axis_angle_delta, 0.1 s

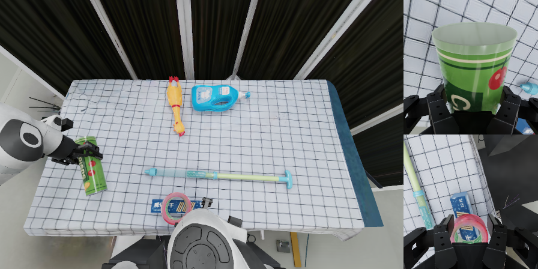R 226 -18 210, 0 0 -100, -96 26 0, 50. L 420 404 121, -11 -23 -97, 32 -93 19, 66. Camera 286 -14 753, 36 0 -93, 2 -100 1

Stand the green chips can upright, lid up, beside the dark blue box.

right position: 0.0 0.0 0.0; rotation: 0.37 0.79 0.49 0.1; gripper: 5.0
left position: -1.4 -0.3 0.5; rotation: -0.30 -0.74 -0.60 10.0; gripper: 2.6
